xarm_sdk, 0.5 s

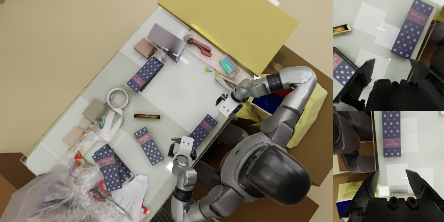R 156 -149 89, 2 41 -91, 100 -7 -1, 59. L 185 80 60, 15 -42 -90, -93 -36 1, 79. Camera 239 115 1131, 9 -10 -99, -78 -63 -1
right.set_servo_cartesian([155.7, -148.8, 88.7, -179.5, -24.3, 85.9])
right.set_gripper_position(620)
left.set_servo_cartesian([185.0, 80.3, 59.6, 179.1, -26.4, -68.3])
left.set_gripper_position(821)

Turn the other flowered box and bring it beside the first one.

right.set_servo_cartesian([155.8, -148.9, 88.7, -179.5, -24.3, 85.9])
right.set_gripper_position(628)
left.set_servo_cartesian([206.2, 135.5, 58.2, 179.3, -25.7, -46.2])
left.set_gripper_position(825)
